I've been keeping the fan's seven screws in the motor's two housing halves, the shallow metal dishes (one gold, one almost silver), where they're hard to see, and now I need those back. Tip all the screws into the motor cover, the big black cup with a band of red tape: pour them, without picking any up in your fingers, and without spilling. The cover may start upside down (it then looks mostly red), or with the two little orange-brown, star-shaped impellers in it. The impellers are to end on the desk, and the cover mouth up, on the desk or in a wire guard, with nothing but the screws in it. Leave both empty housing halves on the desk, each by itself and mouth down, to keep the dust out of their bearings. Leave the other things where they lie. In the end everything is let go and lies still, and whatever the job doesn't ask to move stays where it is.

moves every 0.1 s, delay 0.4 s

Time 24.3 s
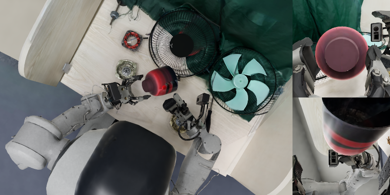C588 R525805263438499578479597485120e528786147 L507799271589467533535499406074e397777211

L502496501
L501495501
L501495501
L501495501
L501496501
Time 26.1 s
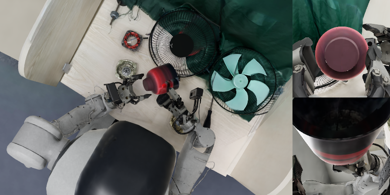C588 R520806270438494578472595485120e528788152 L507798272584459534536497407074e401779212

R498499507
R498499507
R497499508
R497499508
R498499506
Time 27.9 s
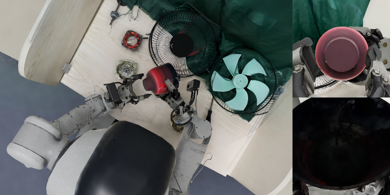C588 R517806277438494578473595485109e528789158 L507797272584459534537497407074e401779212

L500501500500500500508
hold
hold
hold
hold
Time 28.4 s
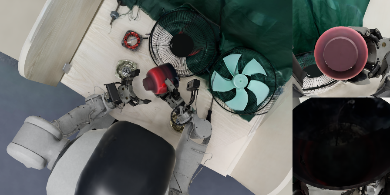C588 R518806278438494578473595485109e528789158 L507797272584459534536497407120e400779211

L494498498
L488496495
L479494493
L475493493
R500501498503500493490 L483496495
R500502497507500485490 L494499499
R499503495508499482490 L498499501
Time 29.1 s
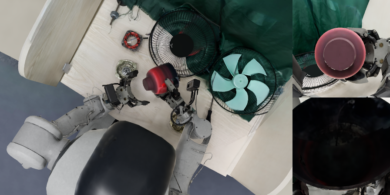C588 R517806278438494578473595485109e528789158 L503796270584458534536497407120e398778210

R499504494507499482490 L498499501
R499505494507500482490
R498505494507500483490 L499500501
R498506493507499483490 L499500501
R498506493507499482490
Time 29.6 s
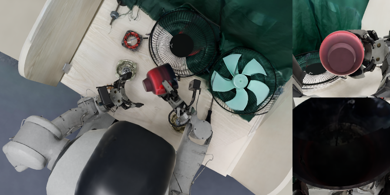C588 R517806277437501577496600496109e530789155 L499795269584458534536497407120e394775209

R499506493507499482490
R498506493507499482490
R498507493508500482490
R497506493508499483490
R498507493507499483490
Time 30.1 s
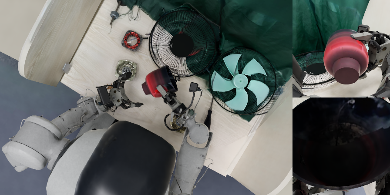C588 R517809274438510578525597508109e532788151 L499795269584458534536497407120e394775209

R499507493507500482490
R498508493507500482490
R497508493507499483490
R497507493507499483490
R497508493508499482490
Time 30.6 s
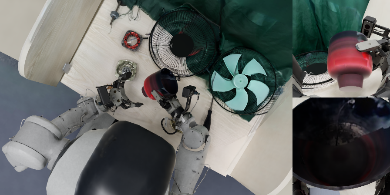C588 R517812272443520580558579521109e532787146 L499795269584458534536497407120e394775209

R497508493508499483490
R497509493507499483490
R497509493507499483490
R497508493507499483490
R497509494507499483490
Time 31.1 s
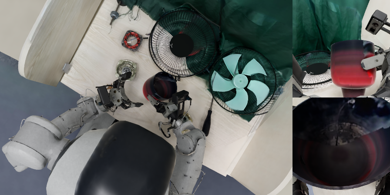C588 R516815269450526582578555530109e531785141 L499795269584458534536497407120e394775209

R497509495507499483490
R497510495507499482490
R497510495507499482490
R497509495505499490490
R497509495502499497490
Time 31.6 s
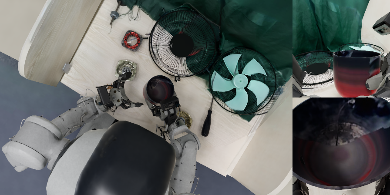C588 R516820267459531586591520536109e531782136 L499795269584458534536497407120e394775209

R499510497500499498490
R499510497
R500508498501500498490
R500505499
R499503499
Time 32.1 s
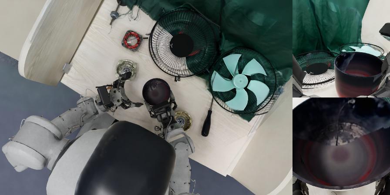C588 R515823266464531588593502537109e532781134 L499795269584458534536497407120e394775209

hold
hold
hold
R500501500500499499514
R500500500500499499511
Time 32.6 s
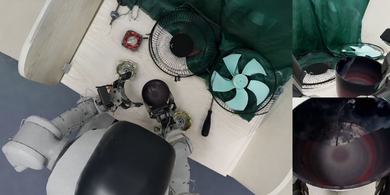C588 R515825265464531588593500537109e533781134 L499795269584458534536497407120e394775209

R500500500500500500510
hold
hold
hold
hold
R505499487
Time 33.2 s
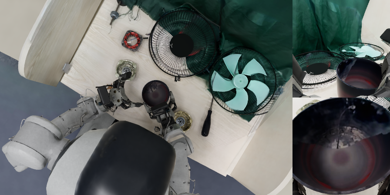C588 R515826265464531588593499538119e534781134 L499795269584458534536497407120e394775209

R510497477
R511499478
R511485476
R513470471
R509479479
R503494492
hold
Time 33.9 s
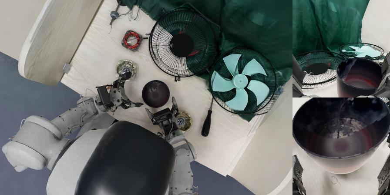C588 R518824258464530588593500538119e535778128 L499795269584458534536497407120e394775209

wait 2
R502490501496500507500 L494508500497500508500
R503481504492499514500 L489516499495501516500
R505474507492500515500 L485518499494501519500
R507474509493501515500 L486517500493501519500
R506476509493500516500 L486516502493501519500
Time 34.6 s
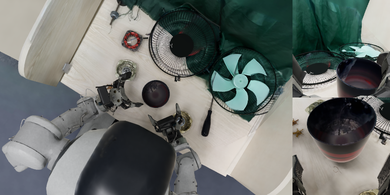C588 R520817252462532587592505538119e537773122 L498796270586463535536497407120e391773208

R506477509493500515500 L487516504494501519500
R506478509493500515500 L488515506494501518500
R506480508493500515500 L489515507494501518500
R507482509493500515500 L490516510494501518500
R507482509492500515500 L492515511494501518500
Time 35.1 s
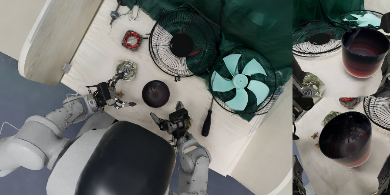C588 R522807254453532582587535536119e538775125 L492806270593496536536498407120e381766206

R507484509492500515500 L493515513494501519500
R507485509492500515500 L494514515494502518500
R507488509492500515500 L495513519495502518500
R507488509492500515500 L495514521495501518500
R506490509493500515500 L497512521495501516500
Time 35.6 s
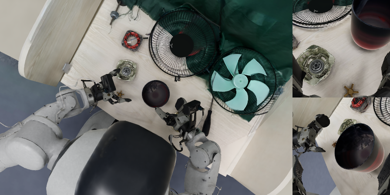C588 R524796258443528577569567527119e543780132 L486817275587537532534499406120e376761210

R506491508494500512500 L499510519496501514500
R505494507495500510500 L500508515497501511500
R504495506497500508500 L501506513498501508500
R503497505497500506500 L501506510498500507500
R503497504497501505500 L502505508498500506500
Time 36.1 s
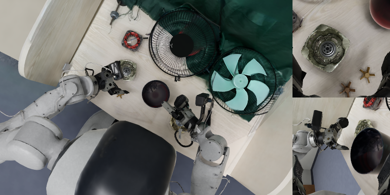C588 R526791261436522573550585518119e546783138 L483825283573563525533499406120e377765218

R503497504498501504500 L503504507498500504500
R502498504498500504500 L502504507498500503500
R502498504498500504500 L501504506498501504500
R502497503499500504500 L501504505499501504500
R501498502499500503500 L502502504499500503500
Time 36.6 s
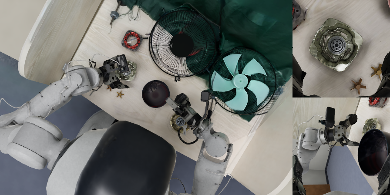C588 R527790263433519572539591512119e547784141 L483828288563575522532500405120e382769226

R501499502 L502502501
R501499502 L503500501
L502501500
hold
hold
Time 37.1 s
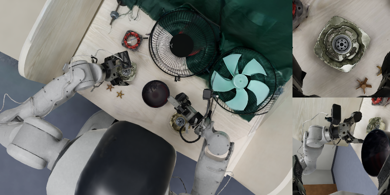C588 R528789264432517572533594509119e547785143 L483830291558579519531500405120e384771230

L502500499
hold
hold
hold
hold
L503508501
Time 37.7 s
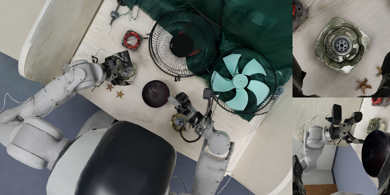C588 R528789264432517572533594509119e547785143 L483830291558579519532500405120e385771230

L505515501
L505517500
L505513500
L503508501
L501507500
L500507500
L500508499
L500508500
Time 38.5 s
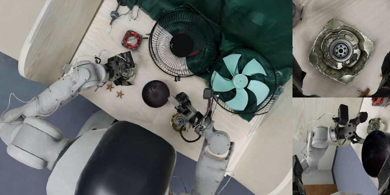C588 R528789264432517572533594509119e547785143 L485836291558579519532500405120e387773230

L500508500
L500506500
L500503500500500500460
L500501500500500500460
L500500500501500500460
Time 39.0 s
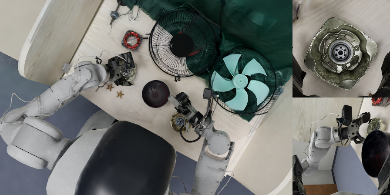C588 R528789264432517572533594509119e547785143 L486840292558579519532500405120e388774230

L500500500501501500460
L500500499500501500460
L500500499500500500460
hold
hold
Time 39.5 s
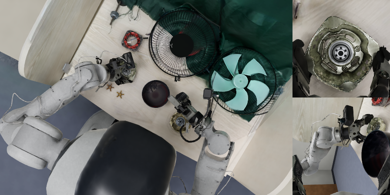C588 R528789264432517572533594509119e547785143 L486841292558579520532500405095e389774230

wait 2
R499496502497500505500 L501485500499500497490
R499493505495500510500 L503470500499499494490
R499495504497500507500 L502476503500499496490
R499496504496500507500 L504476501499498493490
R498494505495500511500 L508469499498498489490
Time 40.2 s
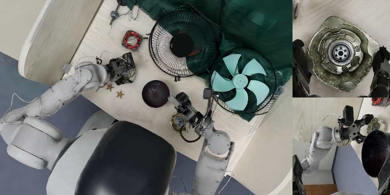C588 R528789264432516571532594508119e547785144 L486840291559579519532499405095e388774230

R499493506495500511500 L509466501499498488490
R499496506495500510500 L510468500499497488490
R498495507495499511500 L513467499498497488490
R498496506495499510500 L515468498498498488490
R498496506495500510500 L516467498498497487490
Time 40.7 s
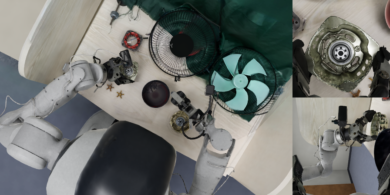C588 R527786266430510570515599500119e546786147 L489826290569570518533492406095e386772228

R498497506494500511500 L518467497498497487490
R498498507494500511500 L518468497498497488490
R499498507495500511500 L519469497498497487490
R498498507494499511500 L521468496498497486490
R499499506494499510500e500501506 L520471495498498488490
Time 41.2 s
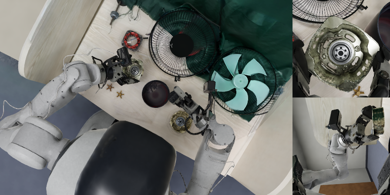C588 R527783270428503570493599489119e544788152 L497809288582554519534480408095e386772224

R499499507495500511500 L521471494498498487490
R499502508494500512500 L523470493497497486490
R498502507495500510500 L520474493497498488490
R499502507495500510500 L519477492498498488490
R499502507494500510500 L518478493498498488490
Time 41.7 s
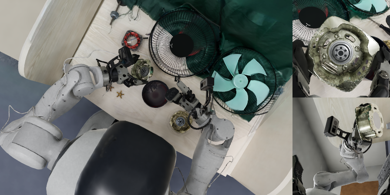C588 R526782273428495569474594480119e542789156 L506795286591536520532469411095e390775219

R499502507495500509500 L516481492498498489490
R500501505497500506500 L511486494498498492490
R500502505497500506500 L509490494498499493490
R500502504497500506500 L508490496499499493490
R500502504497500505500 L507492496499499494490
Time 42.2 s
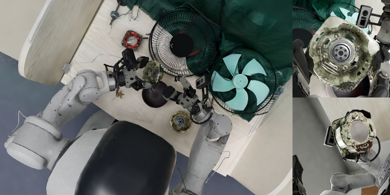C588 R526783276429488570457586471119e540790159 L515784282596518523529459413095e396777215

R501502504498501503500 L506493496499499495490
R501502503498501503500 L505494497499499495490
R500502503498500504500 L505494497499499496490
R500502503498500503500 L505495497499499496490
R500501503498500503500 L505494497499499496490
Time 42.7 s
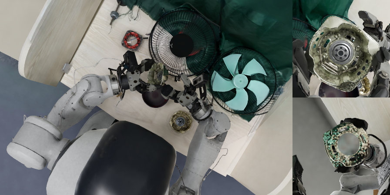C588 R525784278430485570450580467119e538790161 L518780280597509524526455415095e399778211

L503496498
L501498500
hold
hold
hold
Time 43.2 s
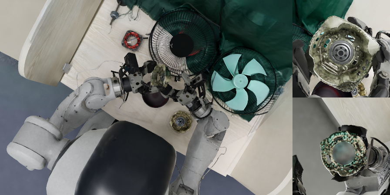C588 R525784279431483570446576465119e537790162 L521778279597504525524452416095e401779209

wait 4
R488492501
R476484502
R473483500
R478487499
R488494499500500500460
R494498499500500500460
R498501499500500500460
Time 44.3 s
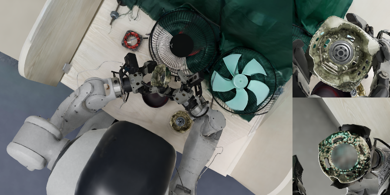C588 R519780280431483571445576465119e533790162 L521777279597503526524452416095e401779209

R499500500500500500460 L500502498
R499500500500500500460 L500501498
R499500499500500500460 L500501499
hold
hold
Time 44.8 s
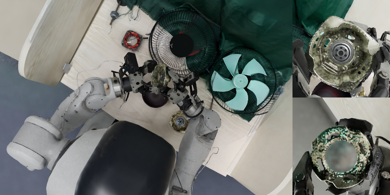C588 R516778280431484571446576465090e531790162 L521777279597503526524452416095e401779209

hold
hold
L501501499500500500527
L501501499500500500527
L500500500500500500523
L500499501500500499506
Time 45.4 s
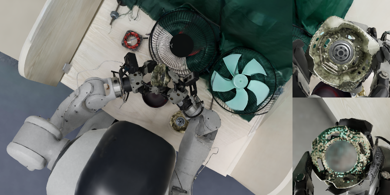C588 R516778280432484571445576465090e531790161 L521777279597503526524452416095e401779209

hold
hold
hold
L493495502
L486491502
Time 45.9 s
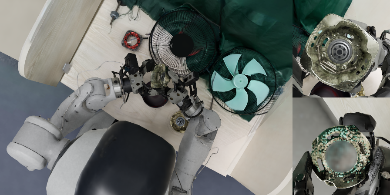C588 R516778280431484571445576465090e530790161 L521777278597503525524451416120e401779209

L479487502
L475484501
R506506490505501494490 L486491508
R510512481510502487490 L499500515
R513517476510503484490 L505503520
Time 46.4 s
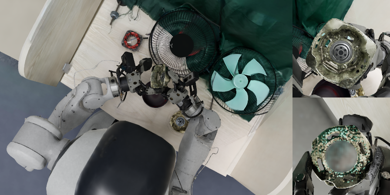C588 R516778280431484571445576465090e531790161 L517775279597502526523451416120e399778209

R513516475510503484490 L506502520
R513516475510503484490 L506502520
R513517475510503484490 L506502520
R506515485508503483490 L503501512
R499513494506503483490 L501500504
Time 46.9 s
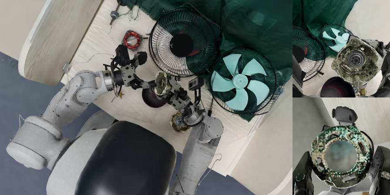C588 R520782273431486571459589478090e534789155 L514772285597503526524451416120e397778212

R495508499506502483490
R494508499506502482490
R494506500506502482490
R493506499506501483490
R493505499506500483490
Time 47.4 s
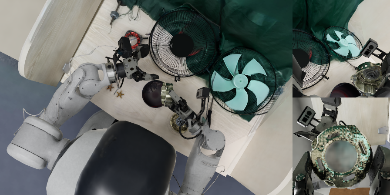C588 R523789265432496573488599494090e537787146 L516772291597502526524451416120e400780218

R493506500505500482490
R493504500505500482490
R493503500506499483490
R493502500506499483490
R494502500505499482490
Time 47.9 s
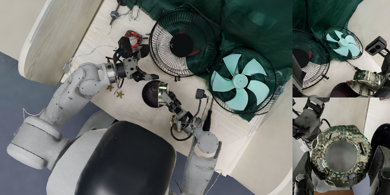C588 R519794265435513575524597504090e538785142 L516773291597503526524451416120e400780218

R493501500505498482490
R494500500505497482490
R494500500504497482490
R495499502504497482490
R494499502504496482490
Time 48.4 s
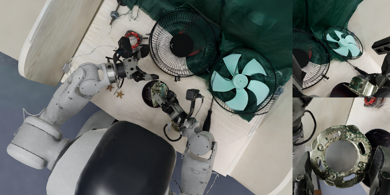C588 R516796266440527575554584513090e541784140 L516773291597503526524451416120e400780218

R495499502504496482490
R495500501503496482490
R495501501503495482490
R496502502502495482490
R497503502502495482490
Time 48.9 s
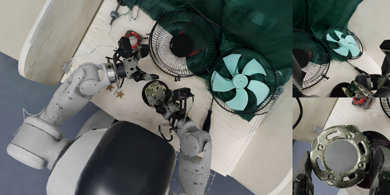C588 R514797266446541574575563519090e545784141 L516773291597503526524451416120e400780218

R497499502502497490490
R498497501501499497490
R501498501
R501499501
R501499501
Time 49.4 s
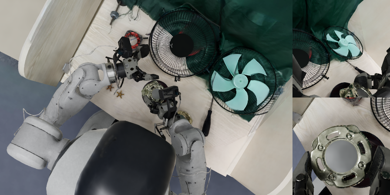C588 R512799266455554571589538527090e550785144 L516773291597503526524451416120e400780218

R501499501
R501499501
hold
R514494505499505497490
R528489508497510494490
R525487508498509494490
R526491506498510494490
R532496504497512493490
R526496503498510495490
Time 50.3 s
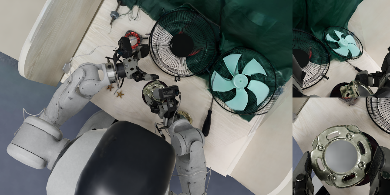C588 R516798267461557572591534522090e551785146 L516773291597503526524451416120e400780218

R526502501497510495490
R532510499496512493490
R526509499497510494490
R523516497497509495490
R524524496496510494490
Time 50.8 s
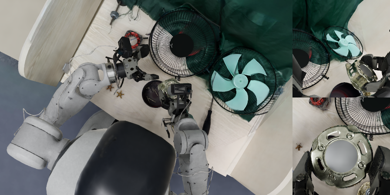C588 R530796268482564574597524503090e552786149 L516773291597503526524451416120e400780218

R522527495495510494490
R517529495496509495490
R515533495497509495490
R513537494496509496490
R506524496497506498490
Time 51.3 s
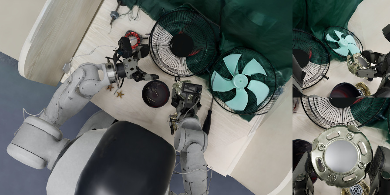C588 R545803268504569572598512483090e552785148 L516773291597503526524451416120e400780218

R504525497497505498490
R505532497498506497490
R505540495497507497490
R502527495497504498490
R500522497
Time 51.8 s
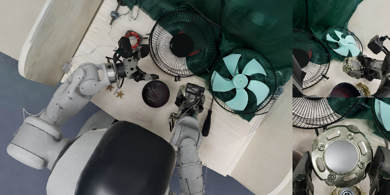C588 R552817266520571567595503468090e549785146 L516773291597503526524451416120e400780218

R501522499
R500525497
R501521497
R500515497
R500512498
